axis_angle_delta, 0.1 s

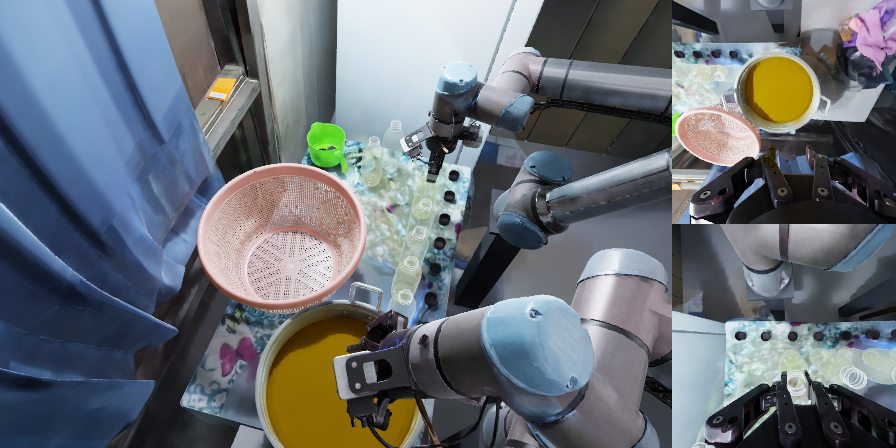R 282 -250 184, -1 -1 -100, 6 100 -1, 27. L 372 358 443, 51 -2 -86, 3 100 0, 52. Camera 356 505 1036, 13 -53 -84, -97 -24 0

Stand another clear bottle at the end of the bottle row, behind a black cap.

right position: -0.3 0.5 -1.2; rotation: 0.62 -0.79 -0.03 0.8; gripper: 0.0
left position: 0.0 0.0 0.0; gripper: 5.2
